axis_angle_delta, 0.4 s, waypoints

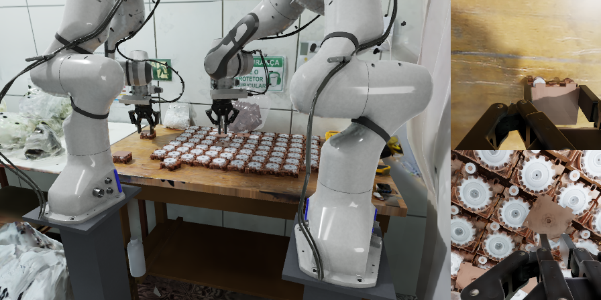R 485 110 84, 0 0 -100, -50 87 0, 20. L 519 483 34, 0 0 -100, -9 100 0, 56. Camera -654 -278 450, 89 29 -35, 31 -95 0

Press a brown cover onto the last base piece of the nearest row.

right position: -0.2 -0.1 -0.6; gripper: 2.0
left position: -0.2 -0.1 -0.2; gripper: 8.8
